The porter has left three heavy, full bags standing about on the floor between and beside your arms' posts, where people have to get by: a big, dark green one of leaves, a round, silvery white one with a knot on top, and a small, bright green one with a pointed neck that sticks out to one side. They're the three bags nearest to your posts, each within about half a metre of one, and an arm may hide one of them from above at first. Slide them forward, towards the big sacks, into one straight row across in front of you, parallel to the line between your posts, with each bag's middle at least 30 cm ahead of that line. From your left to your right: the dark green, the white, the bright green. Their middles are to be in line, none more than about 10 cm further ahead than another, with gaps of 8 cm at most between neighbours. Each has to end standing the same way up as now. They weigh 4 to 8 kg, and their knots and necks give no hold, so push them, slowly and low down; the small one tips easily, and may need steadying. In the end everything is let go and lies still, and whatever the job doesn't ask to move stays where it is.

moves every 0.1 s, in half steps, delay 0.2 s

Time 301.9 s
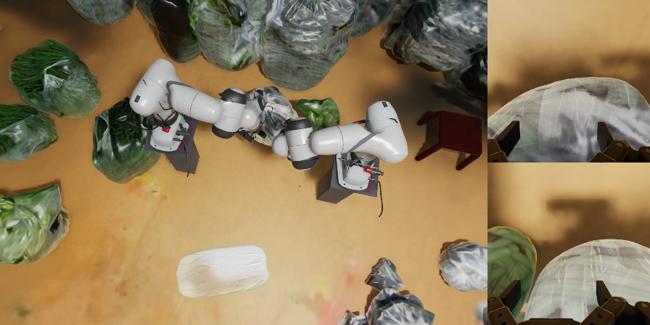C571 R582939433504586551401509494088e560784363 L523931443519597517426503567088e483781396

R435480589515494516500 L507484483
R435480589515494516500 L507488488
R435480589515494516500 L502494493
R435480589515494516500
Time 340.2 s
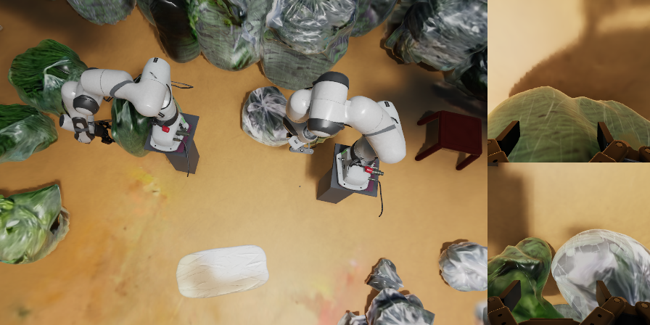C571 R578883414504594534401500512088e569719371 L295945446547587514475498597088e330788429

L501512491496510499500
L500512485494508500500
L499512482494506502500
L500512479494506502500
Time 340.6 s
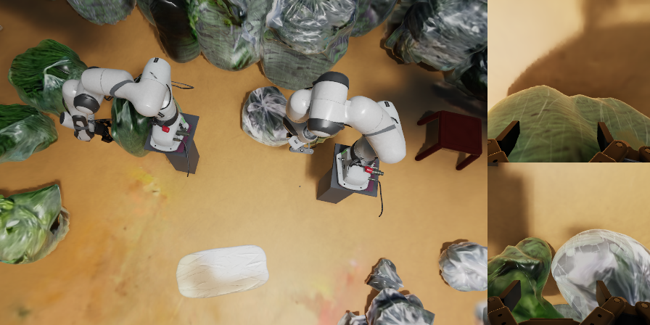C571 R578883414504594534401500512088e569719371 L295945448548587512478498598088e330789430

L500510479496506501500
L499510484
L500508492
L499504496
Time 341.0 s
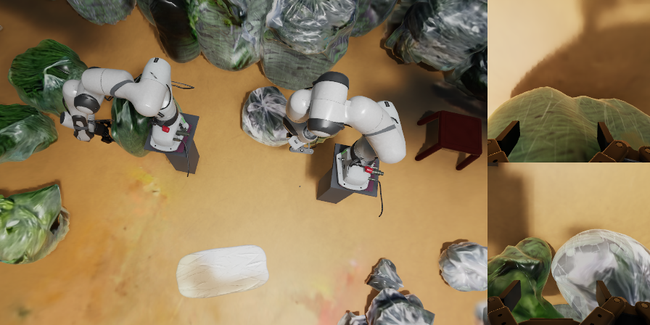C571 R578883414504594534401500512088e569719371 L295946446548587510481499598088e331789430

hold
hold
hold
hold
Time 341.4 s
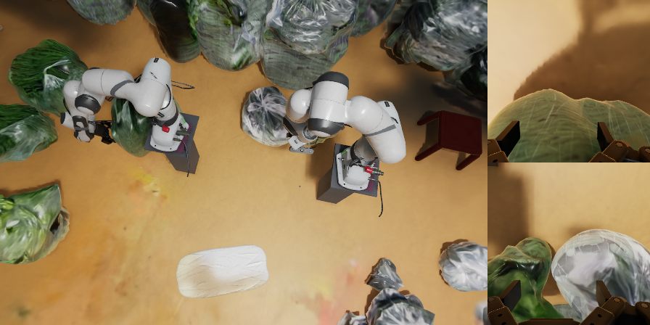C571 R578883414504594534401500512088e569719371 L295947445548587509482500598088e331790430

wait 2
L511496507501498496500
L519492515502496493500
L530490522503496491500
L536488529503496489500
L545484536504496486500
L555480542507496483500
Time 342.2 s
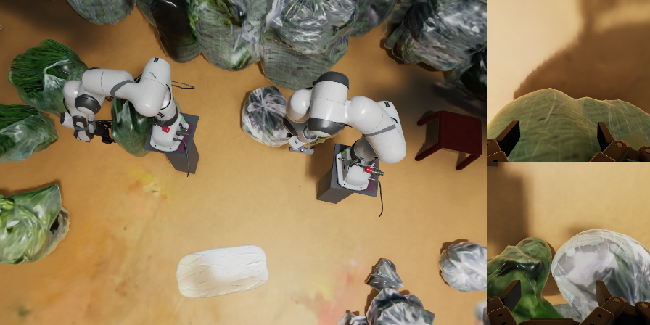C571 R578883414504594534401500512088e569719371 L295947445548587509481500598088e331790430

L565478547509496481500
L573474555510496478500
L581474559510498478500
L586476563508500479500
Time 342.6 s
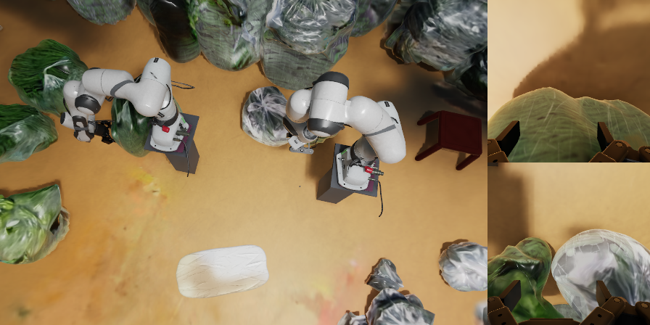C571 R578883414504594534401500512088e569719371 L295947446549587510480500598088e331790430

L594476567508502479500
L601476569508502479500
L606478572508504479500
L613478574508506479500
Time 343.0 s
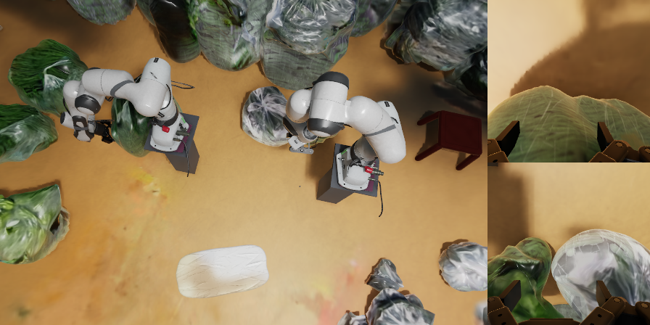C571 R578883414504594534401500512088e569719371 L296946447549587511479500598088e331790430

L620478576508506479500
L625478579508506479500
L622480576508504479500
L623480575508504477500
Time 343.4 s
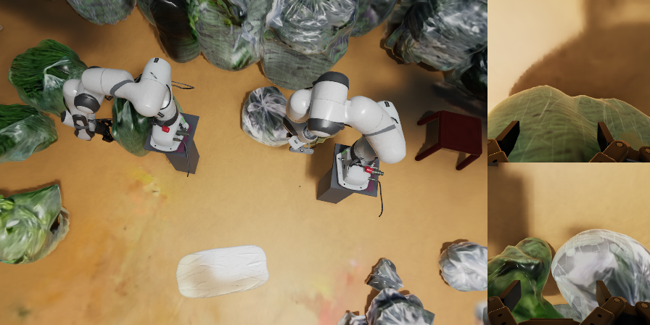C571 R578883414504594534401500512088e569719371 L297946449548587510480500598088e330789431

L625478574508504477500
L500500500500500500500
L500500500
hold
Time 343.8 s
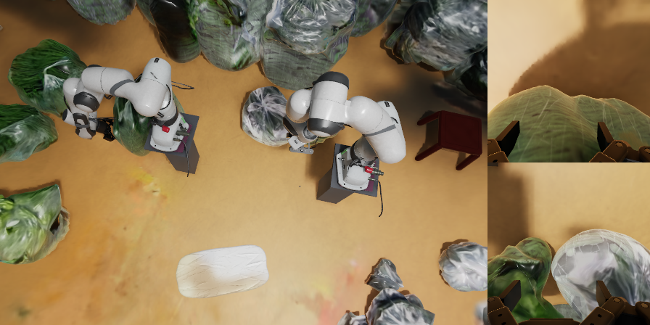C571 R578883414504594534401500512088e569719371 L298946450548587509481500598088e330788432

hold
L515498508502502493500
L528494516503504489500
L541492525505504482500
L554490532506506477500
L569488540508508472500
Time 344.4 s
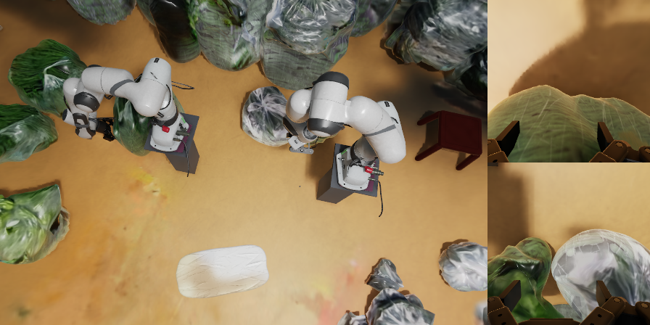C571 R578883414504594534401500512088e569719371 L298946450549587509482500598088e331789432

L581486546510508470500
L590488548508508472500
L597488550509506474500
L604488554507506475500
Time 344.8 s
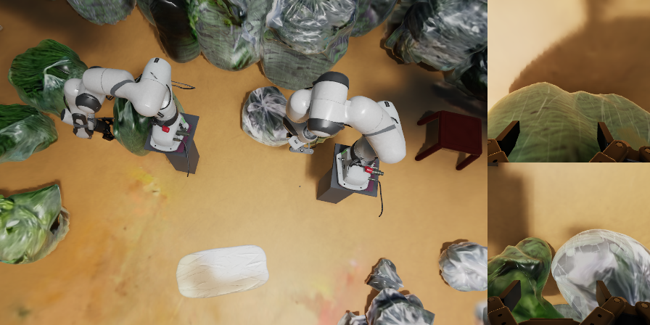C571 R578883414504594534401500512088e569719371 L298945451553585509483500599088e331790432

L612488558507506475500
L619488562507506475500
L627488566507508475500
L627488566507508475500
L633488566507508475500
L500500500500500500500
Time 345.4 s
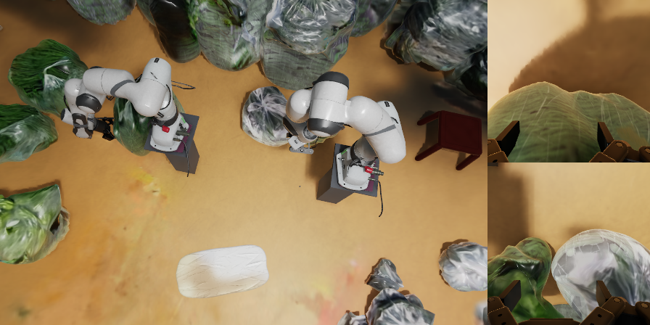C571 R578883414504594534401500512088e569719371 L298945451553584509483500599088e331791432

L500500500
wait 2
L512498505501500498500
L522496510502500493500
L534494515501500491500
L544492520503500489500
L556490525504500484500
L565488528505500482500
L575486533504500480500
L587484538505500475500
L592484541505500475500
L596484542505500475500
L601484544505500475500
L606484545505500475500
L613484547505500475500
L618484550505500475500
L625484552505500475500
L632482554505500475500
L637482556505500475500
L634482555505500475500
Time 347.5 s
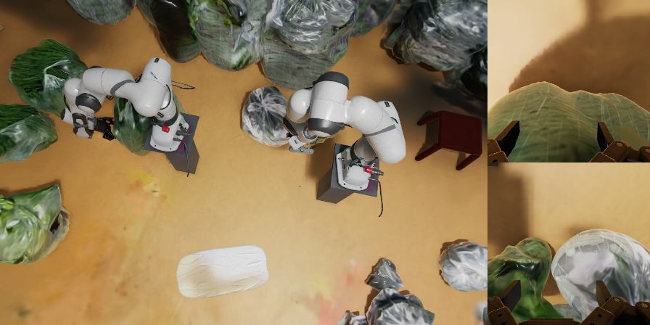C571 R578883414504594534401500512088e569719371 L299945451553585509483500599088e331790432

L637482556505500475500
L630482554505500475500
L632482556506500477500
L635482557506500477500
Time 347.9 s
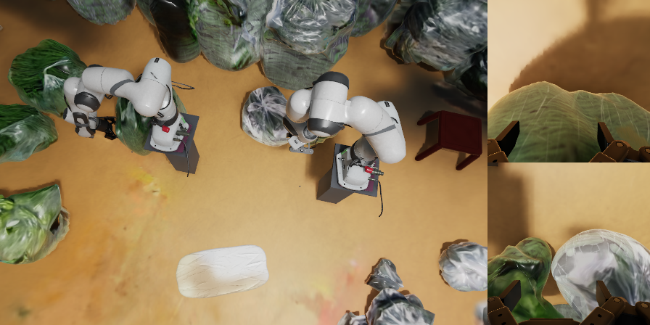C571 R578883414504594534401500512088e569719371 L302945452553584509483500599088e331788433

L630482556506500477500
L637482556505500475500
L632482556507500475500
L635482557507500475500
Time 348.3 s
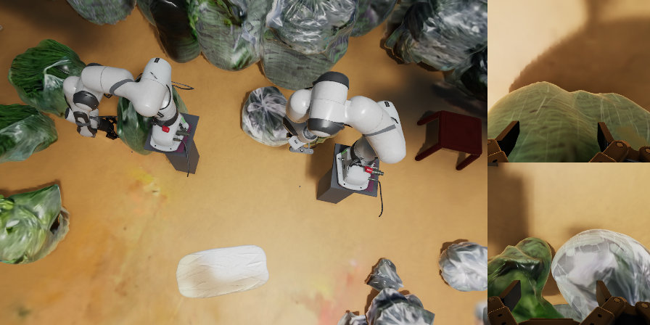C571 R578883414504594534401500512088e569719371 L304945453552585508483501599088e330787434

L637480556505500475500
L632480556506500477500
L637480556506500477500
L632480556505500475500
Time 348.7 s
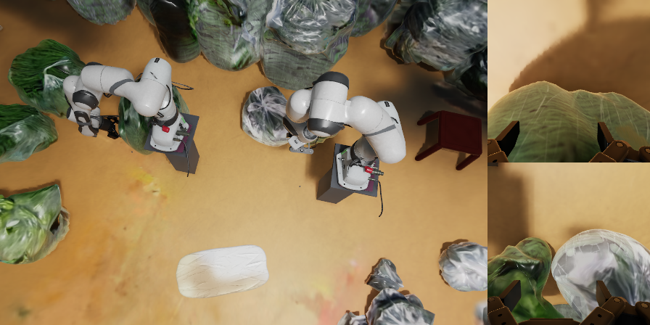C571 R578883414504594534401500512088e569719371 L306945453553585508483501599088e330786434

L635480557505500475500
L630480554505500475500
L632480556506500477500
L637480556506498477500
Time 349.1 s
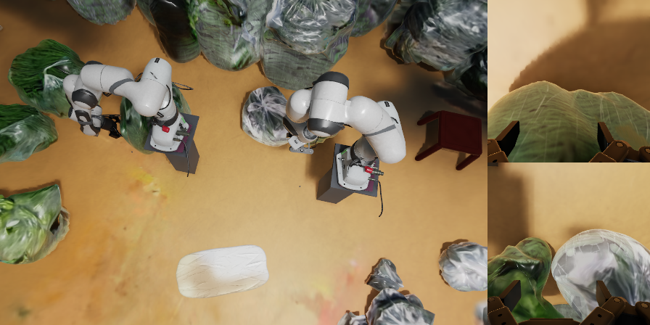C571 R578883414504594534401500512088e569719371 L308945454553584508484501599088e330785435

L634480555506498477500
L632480554506498477500
L634480555505498475500
L637480556506500477500e502472535
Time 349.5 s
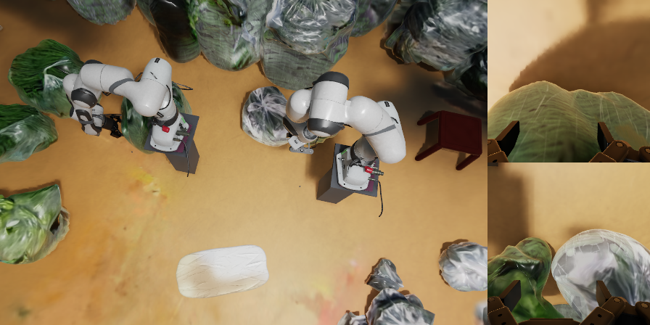C571 R578883414504594534401500512088e569719371 L310945455553585508484501599088e330783435

L632480556506500477500e502474535
L637480556506500477500
L632480554506500477500
L632478554506498477500
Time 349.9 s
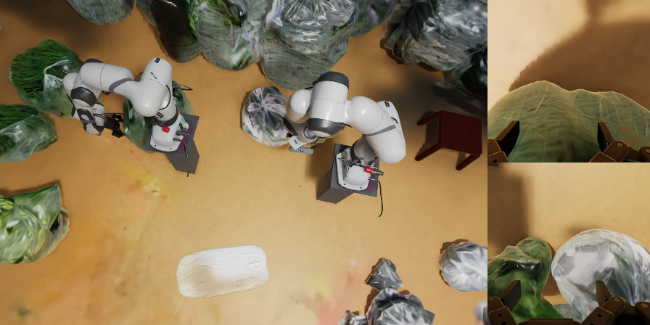C571 R578883414504594534401500512088e569719371 L313945456553584508484501599089e330783436

L635478553506498477500
L631478552506498477500
L635478553506500477500
L631478552506500477500
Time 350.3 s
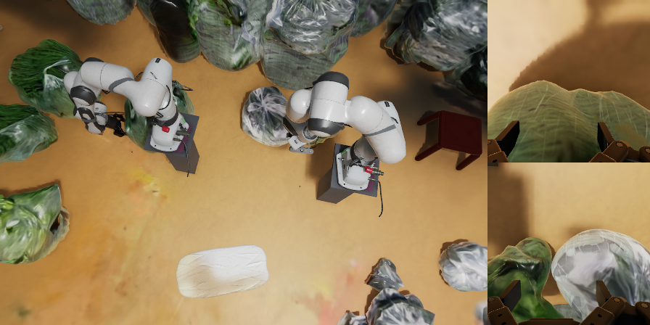C571 R578883414504594534401500512088e569719371 L315945457553584508484501599089e330782437

L634478555506500477500
L632478554506500477500
L636478554506500477500
L633478553508500477500
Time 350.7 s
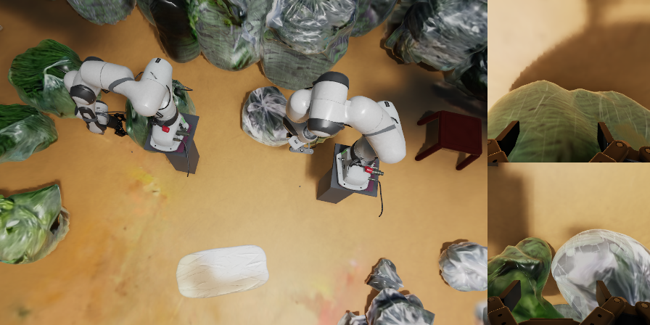C571 R578883414504594534401500512088e569719371 L316945457553584508484501599088e330781438

L631478552508500477500
L635476553508500477500
L631478552506500477500
L638476554506500477500
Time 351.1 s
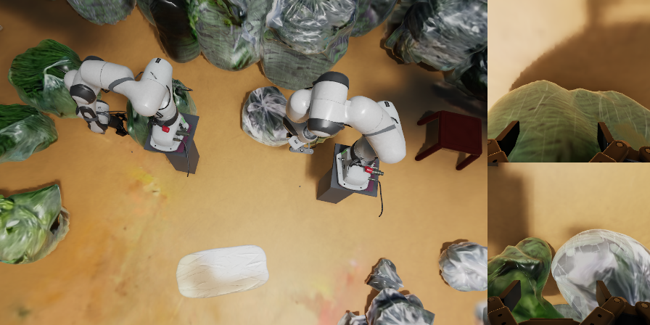C571 R578883414504594534401500512088e569719371 L318945458553584508484501599088e330781438

L633476553506500477500
L631476552506500477500
L635476553506500477500
L631476552506500477500
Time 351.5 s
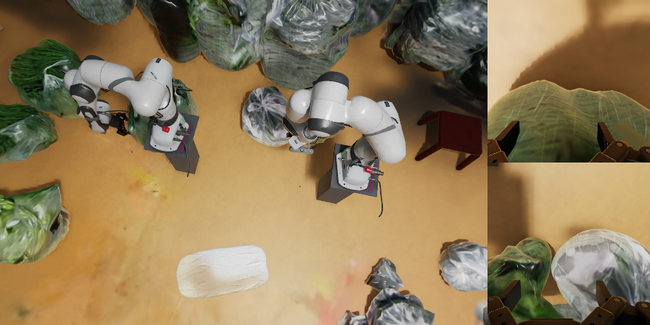C571 R578883414504594534401500513088e569719371 L320945459553584508484501599088e330780439

L635476553506500477500
L633476551506500477500
L630478550506500477500
L635476553506500477500
